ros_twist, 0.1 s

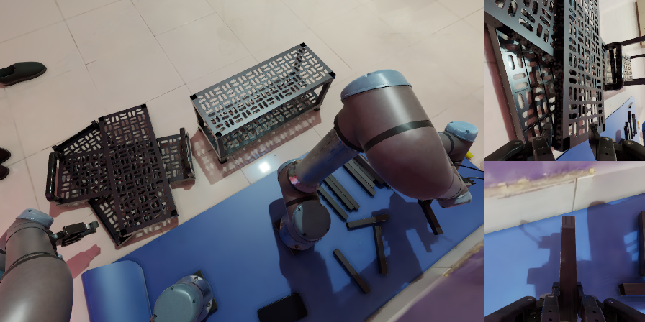R -158 -672 102, -46 17 -87, 35 94 0, 22. L 369 403 123, 3 -81 -59, -9 -59 80, 48. Camera -2 24 1003, 34 -20 -92, -51 -86 0

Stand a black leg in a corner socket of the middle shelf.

right_twist: {linear: {x: 0.000, y: 0.000, z: 0.000}, angular: {x: 0.00, y: 0.00, z: 0.00}}
right_gripper: {position: 0.000}
left_twist: {linear: {x: 0.000, y: 0.000, z: 0.000}, angular: {x: 0.00, y: 0.00, z: 0.00}}
left_gripper: {position: 0.049}
